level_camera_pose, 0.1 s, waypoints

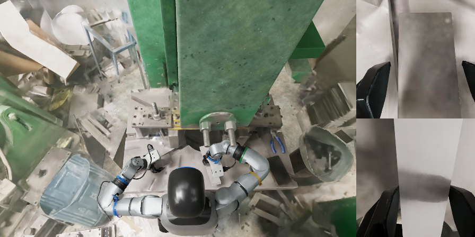R 130 1003 298, -5 100 0, -96 -5 -26, 45. L -116 1031 309, 64 71 29, 42 -2 -91, 68. Camera 1053, -2 88 48, 100 2 0
R532751325495600500404495474045 L471758327564571529542498409068

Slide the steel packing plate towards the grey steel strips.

R532751325495600501404495473000 L471760327564571529541499409014
